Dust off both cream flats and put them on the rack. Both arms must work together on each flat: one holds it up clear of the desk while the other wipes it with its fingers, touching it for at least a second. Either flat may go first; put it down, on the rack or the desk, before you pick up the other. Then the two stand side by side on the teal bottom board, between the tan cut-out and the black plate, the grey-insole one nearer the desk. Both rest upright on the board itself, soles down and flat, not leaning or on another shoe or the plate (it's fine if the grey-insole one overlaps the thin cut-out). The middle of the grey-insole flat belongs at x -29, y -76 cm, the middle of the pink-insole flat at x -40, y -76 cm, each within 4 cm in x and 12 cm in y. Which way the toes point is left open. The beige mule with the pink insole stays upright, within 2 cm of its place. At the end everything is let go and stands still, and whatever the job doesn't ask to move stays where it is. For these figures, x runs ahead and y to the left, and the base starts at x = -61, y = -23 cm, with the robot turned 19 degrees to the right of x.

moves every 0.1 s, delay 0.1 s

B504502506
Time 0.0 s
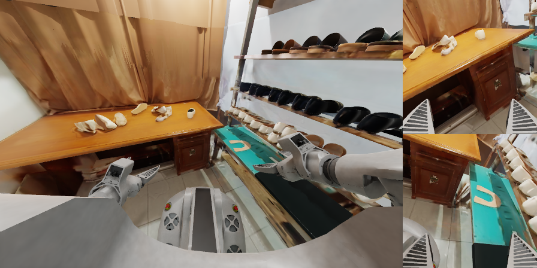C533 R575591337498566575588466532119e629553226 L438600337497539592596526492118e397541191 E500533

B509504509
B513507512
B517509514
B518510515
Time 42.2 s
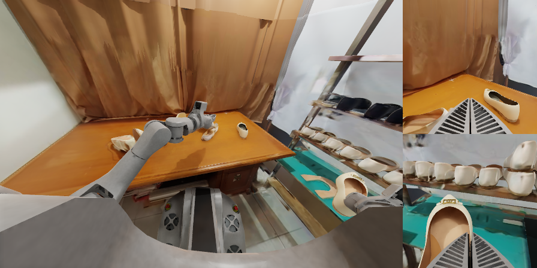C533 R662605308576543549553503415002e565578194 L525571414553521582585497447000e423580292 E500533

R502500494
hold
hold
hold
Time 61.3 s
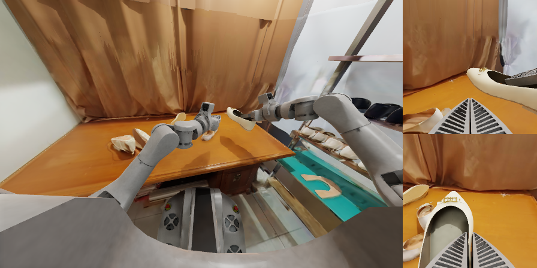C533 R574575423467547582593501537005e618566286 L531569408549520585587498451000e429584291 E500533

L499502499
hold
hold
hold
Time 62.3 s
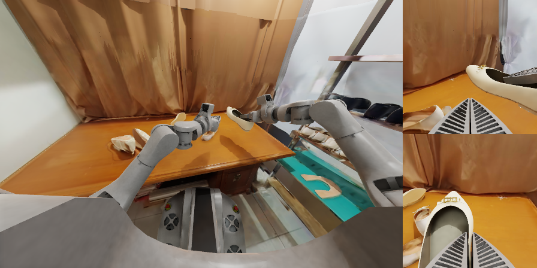C533 R573575424469543585594501534005e615570285 L531570407549521585587498451000e429584291 E500533

R520515490506519507496e456547469
R544519480506525508496e449547458
R569528464504532509496e444544447
R592540443500537509496e441536440
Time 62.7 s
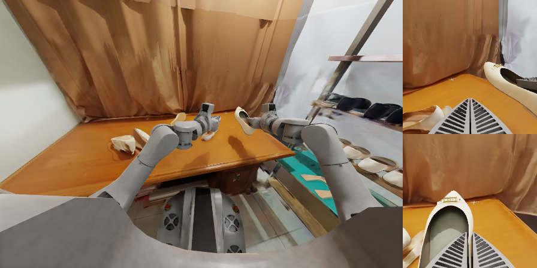C533 R587580419497531595600507501005e596589271 L531570407549521585587498451000e429584291 E500533

R609549420497541508496e440526437
R615554397494542505496e441515437
R566537431495525503496e464506461
R560535421494524502496e467501464
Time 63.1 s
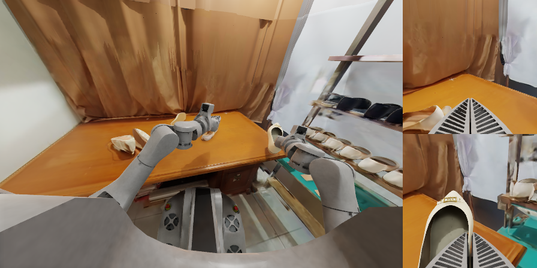C533 R628596388544535583585513449005e574599249 L531570407549521585587498451000e429584291 E500533

R578534392492531500496e462497459
R580536374489534499496e461494458
R551526398491525499496e470493468
R529514435494515499496e481494480
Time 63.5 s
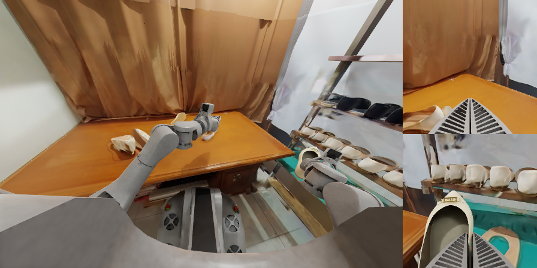C533 R655607348572542555559505419005e562598236 L531570407549521585587498451000e429584291 E500533

R512507471497507500496e492497492
R504502491
R502501497
hold
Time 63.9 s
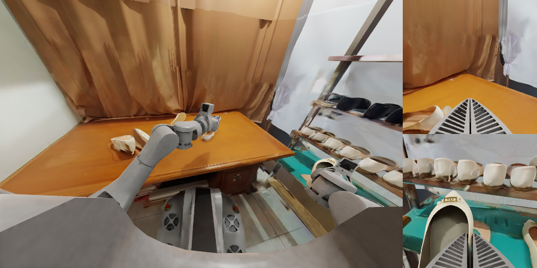C533 R660610337577543546551502414005e558597232 L531570407549521585587498451000e429584291 E500533

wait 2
R507510490499503501496
R513519481499507502496
R521531470498512503496e479498507
R527538462498515503496e476498513
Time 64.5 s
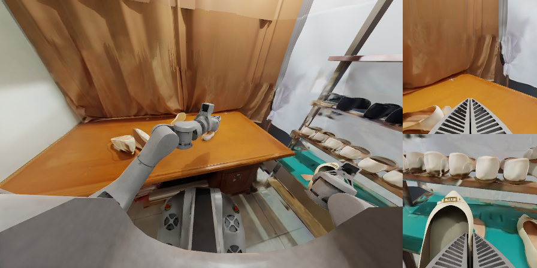C533 R663615331579546541545501411005e556597232 L531570407549521585587498451000e429584291 E500533

R526542465499515505496
R528541466498515505496
R534535475498513505496
R540531485499511505496
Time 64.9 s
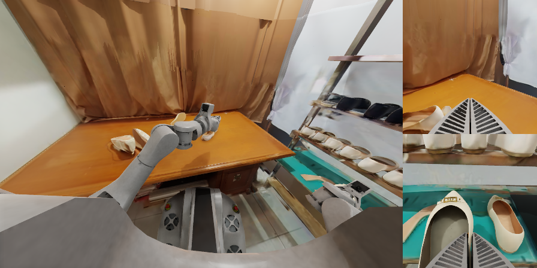C533 R675631316583552522525500403005e552597239 L531570407549521585587498451000e429584291 E500533

R543523501500507505496
R544517512500504505496e529504549
R544511519500501504496e532500550
R543509522500501504496
